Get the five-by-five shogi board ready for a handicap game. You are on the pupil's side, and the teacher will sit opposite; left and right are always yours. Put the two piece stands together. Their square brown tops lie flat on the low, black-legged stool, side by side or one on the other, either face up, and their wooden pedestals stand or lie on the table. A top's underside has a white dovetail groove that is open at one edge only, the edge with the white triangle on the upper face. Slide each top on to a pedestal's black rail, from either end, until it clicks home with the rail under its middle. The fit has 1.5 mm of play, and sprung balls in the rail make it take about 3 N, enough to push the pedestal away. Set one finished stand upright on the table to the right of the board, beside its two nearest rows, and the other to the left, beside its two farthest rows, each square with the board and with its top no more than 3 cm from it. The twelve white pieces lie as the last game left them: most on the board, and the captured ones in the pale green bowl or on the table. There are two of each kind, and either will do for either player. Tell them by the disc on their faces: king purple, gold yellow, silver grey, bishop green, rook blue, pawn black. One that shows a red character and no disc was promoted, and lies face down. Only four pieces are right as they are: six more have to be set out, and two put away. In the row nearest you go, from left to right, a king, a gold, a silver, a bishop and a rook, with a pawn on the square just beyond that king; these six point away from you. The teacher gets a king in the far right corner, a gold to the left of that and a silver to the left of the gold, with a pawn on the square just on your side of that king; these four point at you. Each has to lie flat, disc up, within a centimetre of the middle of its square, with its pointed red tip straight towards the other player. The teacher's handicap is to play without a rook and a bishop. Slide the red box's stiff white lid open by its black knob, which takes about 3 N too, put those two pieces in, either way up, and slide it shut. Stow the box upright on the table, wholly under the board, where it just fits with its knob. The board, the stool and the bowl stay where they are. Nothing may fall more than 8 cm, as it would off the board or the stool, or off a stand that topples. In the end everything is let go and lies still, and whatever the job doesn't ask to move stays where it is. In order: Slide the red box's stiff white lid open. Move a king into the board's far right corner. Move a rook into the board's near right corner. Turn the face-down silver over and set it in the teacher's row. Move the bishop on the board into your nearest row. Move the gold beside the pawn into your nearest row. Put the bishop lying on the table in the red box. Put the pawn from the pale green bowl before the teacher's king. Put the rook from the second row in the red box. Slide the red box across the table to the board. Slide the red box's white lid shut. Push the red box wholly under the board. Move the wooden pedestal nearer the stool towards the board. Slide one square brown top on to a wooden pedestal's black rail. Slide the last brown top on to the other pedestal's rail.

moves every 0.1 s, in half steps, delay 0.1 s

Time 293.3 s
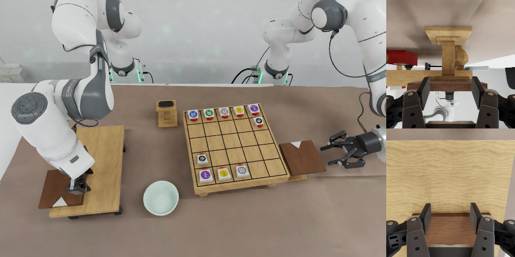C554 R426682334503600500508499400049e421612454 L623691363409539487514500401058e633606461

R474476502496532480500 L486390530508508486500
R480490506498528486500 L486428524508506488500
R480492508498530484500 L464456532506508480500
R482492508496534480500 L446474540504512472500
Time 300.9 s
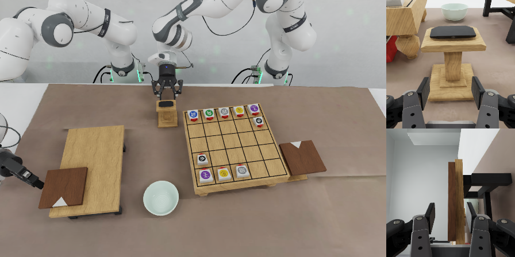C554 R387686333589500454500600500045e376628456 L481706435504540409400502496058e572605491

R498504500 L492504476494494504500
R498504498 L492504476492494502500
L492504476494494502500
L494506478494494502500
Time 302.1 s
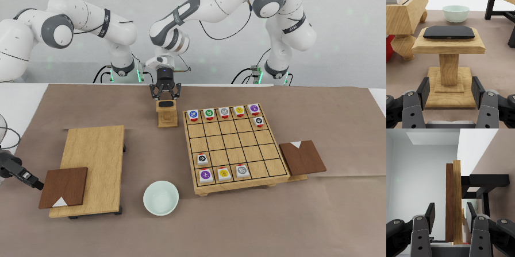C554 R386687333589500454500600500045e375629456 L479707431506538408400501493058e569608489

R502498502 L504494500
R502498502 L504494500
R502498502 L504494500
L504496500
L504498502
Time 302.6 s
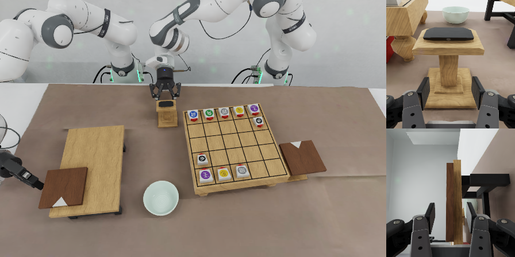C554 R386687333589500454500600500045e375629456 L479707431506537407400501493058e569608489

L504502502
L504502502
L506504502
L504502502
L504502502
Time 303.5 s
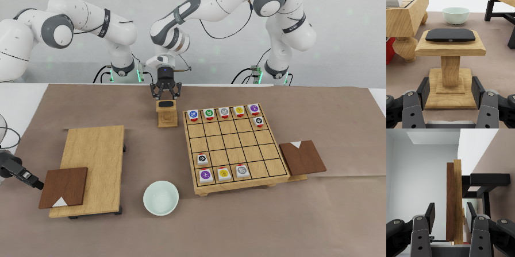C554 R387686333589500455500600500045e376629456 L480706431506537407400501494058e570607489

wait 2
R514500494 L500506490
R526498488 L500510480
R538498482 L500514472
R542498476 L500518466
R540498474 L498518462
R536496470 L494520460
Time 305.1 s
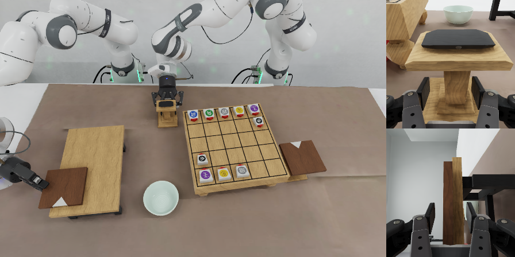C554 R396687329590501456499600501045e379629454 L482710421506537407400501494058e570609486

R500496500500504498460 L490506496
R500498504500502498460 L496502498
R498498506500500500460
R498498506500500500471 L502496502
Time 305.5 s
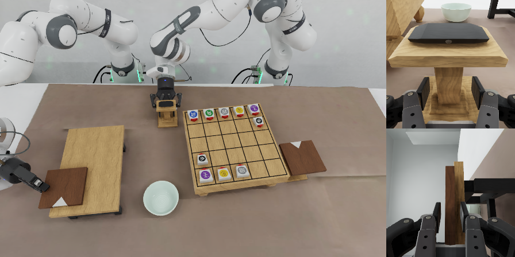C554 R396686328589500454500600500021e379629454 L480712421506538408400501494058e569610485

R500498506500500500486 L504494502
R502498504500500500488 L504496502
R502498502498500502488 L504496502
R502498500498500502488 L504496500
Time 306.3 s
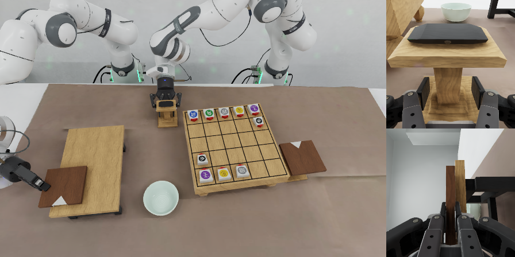C554 R395686328589500454500600501013e379627454 L480712421506538408400500494058e569610485

L504496502500500500460
L502498502500500500460
L502498502500500500460
L504498502500500500460
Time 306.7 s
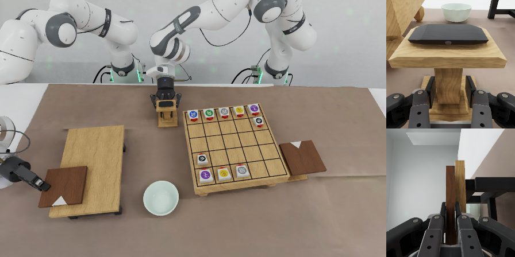C554 R395686328589500454500600500013e379627454 L480711421506538408400500493034e569610485

L502498502500500500473
L502498502500500500473
L502498502500500500473
hold
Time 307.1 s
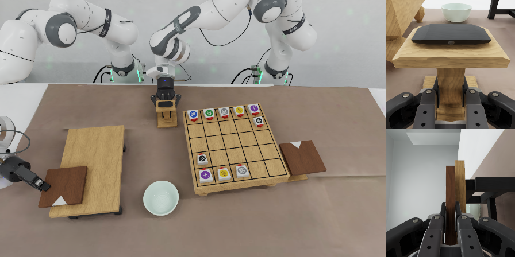C554 R395686328589500454500600500013e379627454 L480711421506538408400501493027e569610485

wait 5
R500486500
R500468500
R500456500
R500448500
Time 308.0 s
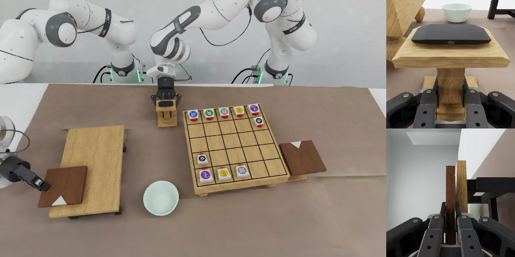C554 R396685328589500454500600499013e379627454 L480711421506538408400501494027e569610485

R516450520502492498490 L500482500
R532456540504484498490 L500466500
R550460560506476496490 L502460500
R560462574508472498490 L504460502
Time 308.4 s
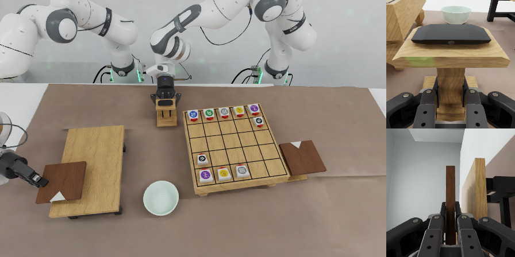C554 R398678330590499457499600497013e380624456 L479709421506537407400499494027e570609485

R562462578508472498490 L506468502
R562460582508470500490 L508466500506504496490
R562460584508470500490 L510460498506508494490
R562460584508468502490 L510456496508512494490
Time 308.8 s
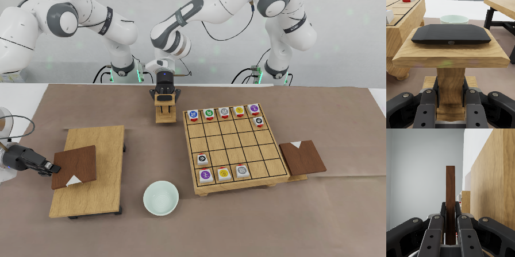C554 R407673339595499470500600497013e382619458 L479702421504535406400499495027e573606487

R564460584508468502490 L510438494508516496490
R564462584508470502490 L510422494508522496490
R564462584508470502490 L510410494506524496490
R544474564508478502490 L510432496504518496490
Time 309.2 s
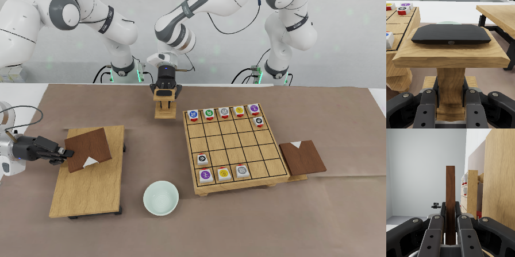C554 R417667350599499484501600497013e385615460 L479693419497537407400500503027e579600490

R542472564508478502490 L512430492502520498490
R544472568508476502490 L510432488504524498490
R550468576508472502490 L510424482504528496490
R540474560506478502490 L508436482502524496490
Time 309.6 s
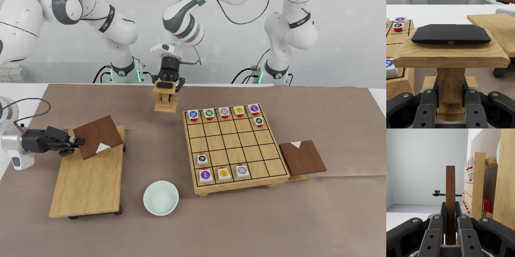C554 R424663358600499495501600497013e387611462 L480681418489538408401499512027e588594495

R542472562506476504490 L518442462500526496490
R544470568506474504490 L522454446498530498490
R552466578506472504490 L528460428498534498490
R556462580506470504490 L536472418498530498490
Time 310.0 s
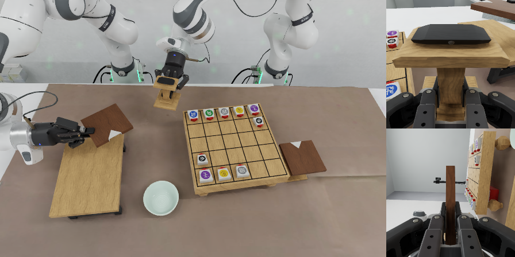C554 R432659366600499507501600497013e390608464 L483673413477538411403499525027e596590499

R558462584506470504490 L538482418498528498490
R558460584506470504490 L532490424498526498490
R556462584506470504490 L524496440500520500490
R554462584506470504490 L516496452500516502490
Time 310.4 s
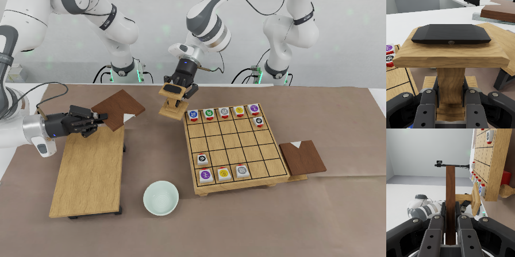C554 R442653376598499521502600497013e394605466 L489671400466538414407501537027e601589498

R554464584506470504490 L508492458500516502490
R552464584506468506490 L496488472500512502490
R552464582506468506490 L490486480500508502490
R548464576506472506490 L486486486500506504490
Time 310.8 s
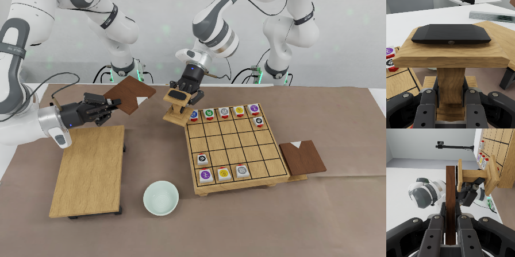C554 R451648387593498536503600497013e398602468 L493672395462539416409502542027e602589497

R532474558506480506490 L484486490500506502490
R528484548506482506490 L484488490500506502490
R524490540506484506490 L486488488
R524494534506486506490 L488490488
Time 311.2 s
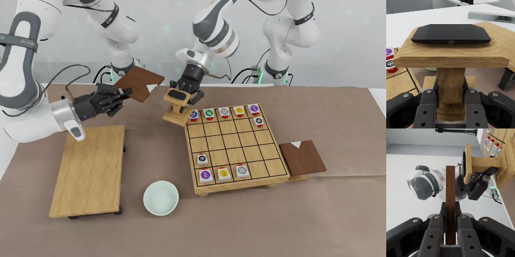C554 R459644395589499545502600497013e401599470 L492671395461538416410502543027e602589497

R522496530506486506490 L492496490
R512496524506490506490 L494502492
R506500516506492506490 L494506496
R502502510506494506490 L496508498
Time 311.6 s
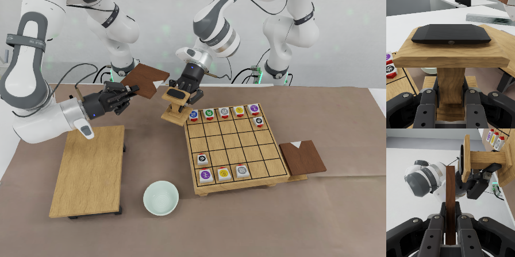C554 R464644397587499549503600498013e403599470 L491669394459538417410501544027e602589497

R502506506506496506490 L496508498
R504510502506496506490 L498504498
R506512500506496506490
R508514496504498506490
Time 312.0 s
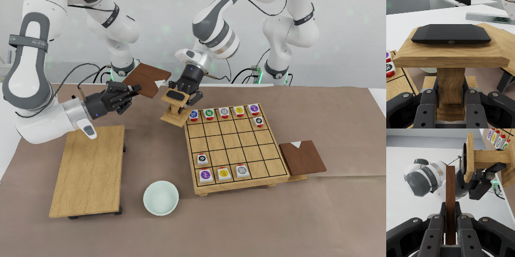C554 R465645398586499550503600498013e403599469 L491670394459538417410501545027e602589496

R504512496504498506490
R500510496504498504490
R496508498506498504490
R494508496506498504490
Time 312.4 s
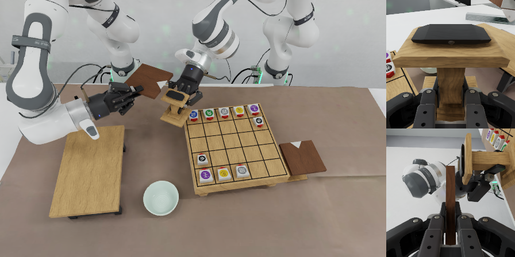C554 R466645398586499550502600498013e404599469 L491670394459538417410501545027e602589495

R494506496504498504490
R494506496504498504490
R494506496504498504490
R494504494
R494502494
R494500494
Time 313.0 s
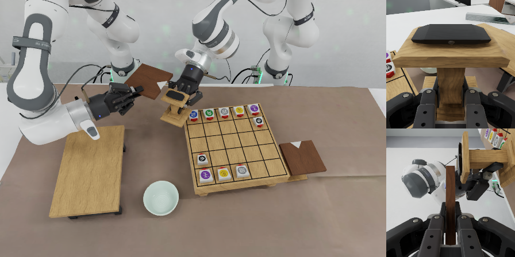C554 R466646398586500551501600500013e404599469 L491670394459538417410501545027e602589495

R496500494
R496498496
R496498498
hold
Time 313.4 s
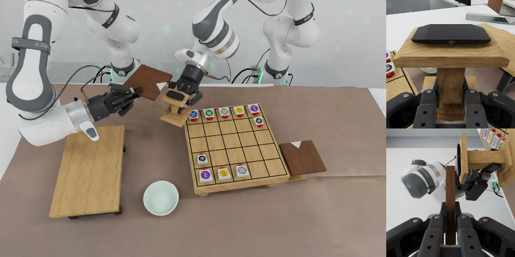C554 R466647397586500551500600500013e403600468 L491670394459538417410501545027e602589495

hold
R500498504
R500498504
R500498504
hold
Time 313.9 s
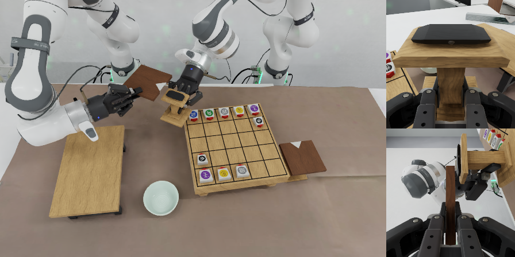C554 R466646397586500551500600500013e403600468 L491670394459538417410501545027e602589495

hold
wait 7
R506504498
R512510494
R518514490
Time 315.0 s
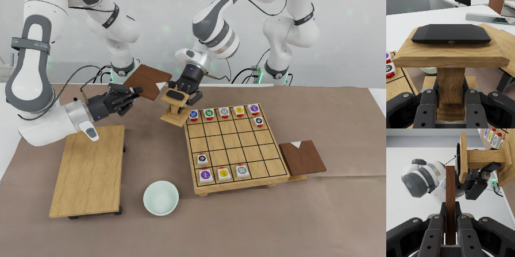C554 R466646397586500551500600500013e404600468 L491670394459538417410501545027e602589496

R520520486502502500490
R522522482
R520520480
R518516480
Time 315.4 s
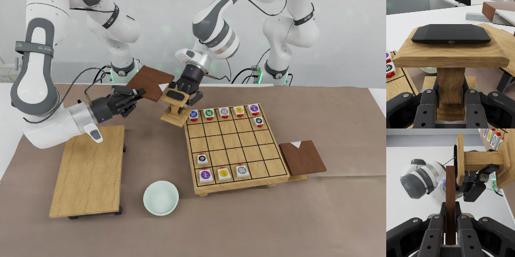C554 R468648397585499552500600501013e404601467 L491670394459538417410501545027e602589496

R512510482
R508506484
R506504486
R506502488
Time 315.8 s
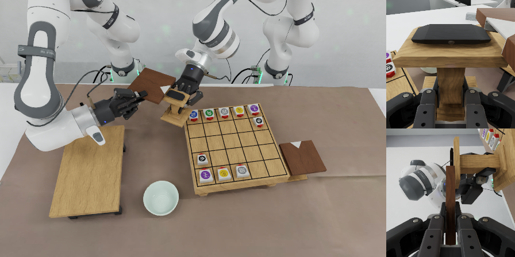C554 R469650396585499552500600501013e404602466 L491670394459538417410501545027e602589496

R512502486
R516502486
R522500486
R518500488 L496496502
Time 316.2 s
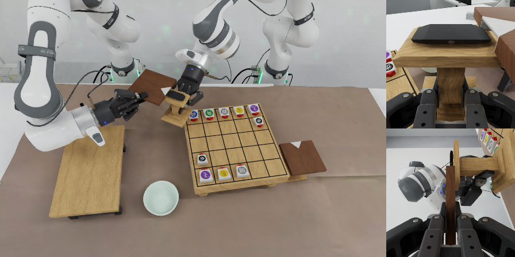C554 R470650395586500552499600500013e404602465 L491670394459538417410501544027e602589496

R514500490 L496496502
R510498492 L496496500
R510498492 L498496500
R508498494 L498496500
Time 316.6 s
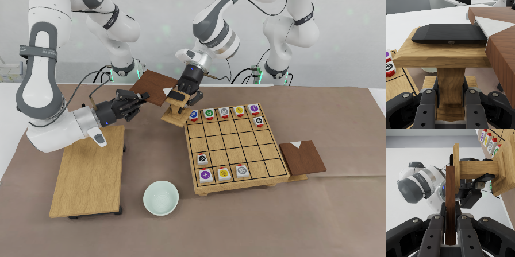C554 R471650395586500552499600500013e405602465 L491670394459538417410501545027e602589496

R506498496 L498496500
hold
hold
hold
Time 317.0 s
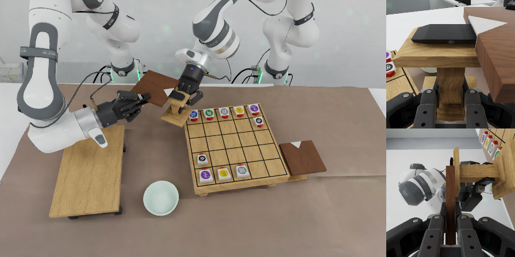C554 R472650394586500551500600501013e405603465 L491670394459538417411501545027e602589496

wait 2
R500500502
R500502504
R500502504
R500502504
R500502504
R500502504
R506502502
R512502498
R516502496
R520502494
R516502494
R518502492
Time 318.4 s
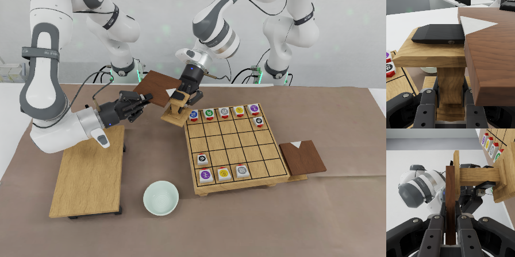C554 R474650393586499550500600501013e405603465 L491670394459538417411501545027e602589496

R520502492
R520502492
R516502492
R514502494
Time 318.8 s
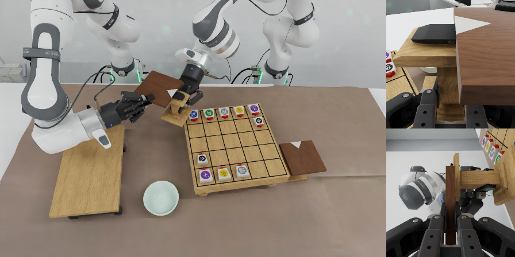C554 R475650393587499550500600501013e405603464 L491670394459538417411501545027e602589496

R514502494
R512502496
R512502496
R510502496
R510504498
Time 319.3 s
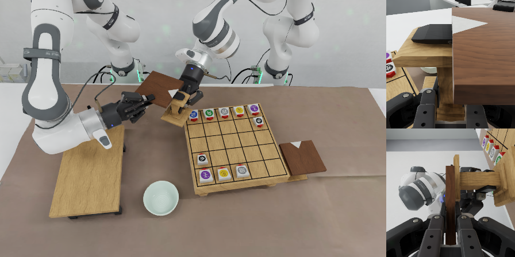C554 R476650392587499550500600501013e405603464 L491670394459538417410501544027e602589496

R506504498
R504504500
hold
hold
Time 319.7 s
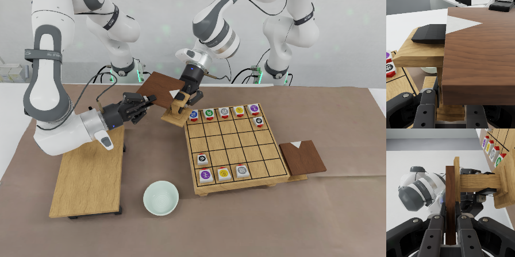C554 R477650392586499551500600501013e406604463 L491670394459538417410501544027e602589496

hold
hold
hold
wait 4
R498500502502500500520
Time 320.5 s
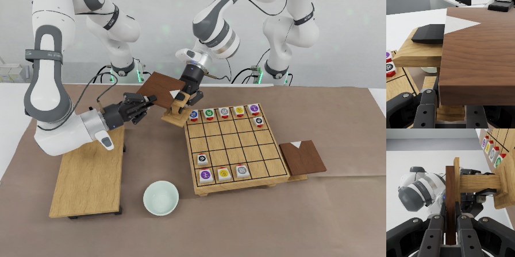C554 R477650392586499551500600501013e406604463 L491670394459538417410501544027e602589496

R498500502502500500520
R498500502502500500520
R496500502500500498511
R492496502 L510512496
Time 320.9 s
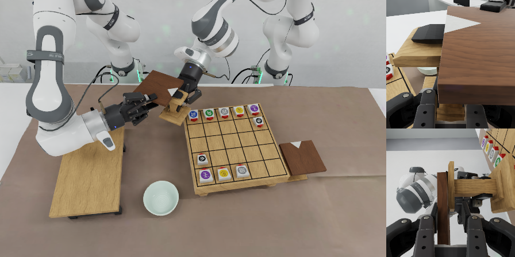C554 R478651392586499551500600502033e406604463 L489668395458537417411501545027e602589496

R492496502 L512512494
R492496502 L512512494
R492496502 L512512494
R492496502 L512512494
R494496502 L510512496
R496494504 L508510498
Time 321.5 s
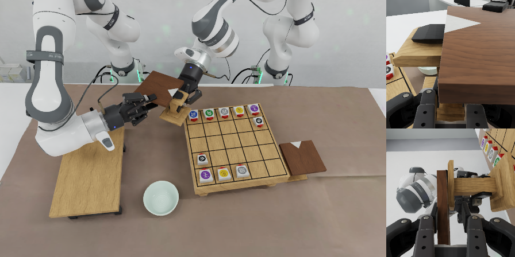C554 R477651392586499551500600502033e406604463 L490669394459537417411501545027e602589496

R498494504 L504508500
R498494504 L500504502
R478494492
R458496478
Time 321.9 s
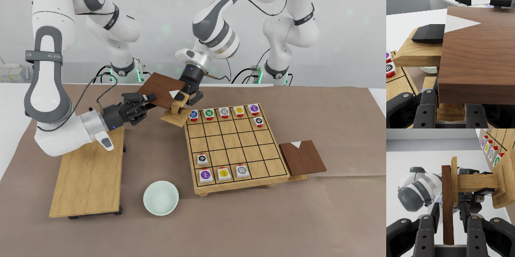C554 R477651392586499551500600502033e406604463 L491670394459538417410501544027e602589496

R434496468
R418500460
R408504478500500502500
R406510500500500504500
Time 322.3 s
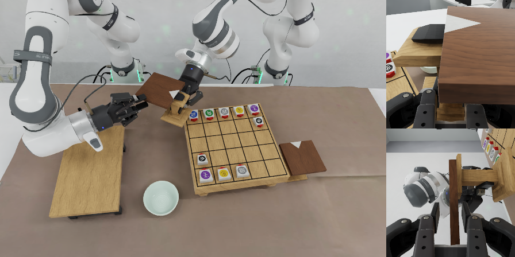C554 R468649389587497548503600502033e403605463 L491670394459538417410501544027e602589496

R412512518500500506500
R434512548498500506500
R458512574498500506500
R476512600498500508500
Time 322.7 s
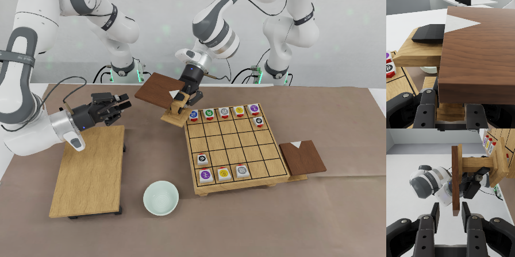C554 R455649390588494546505600503033e399605464 L491670394459538417410501544027e602589496

R490508592496500510500
R514506594496502510468
R534504594496504510468
R540508584496504510468
